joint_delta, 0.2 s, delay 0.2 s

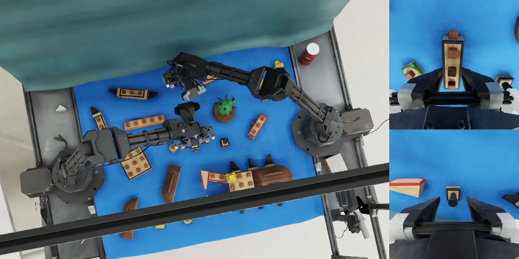R joints -33 46 -35 0 75 -128, 292 5 44, 1 -1 -100, -24 97 -1, 54. L joints 7 30 1 -3 58 -85, 50 12 18, 0 1 -100, 7 -100 -1, 31. Camera -193 47 1399, 20 -3 -98, -18 -98 0

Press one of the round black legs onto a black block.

R499503512500482500501 L500500500500500500469
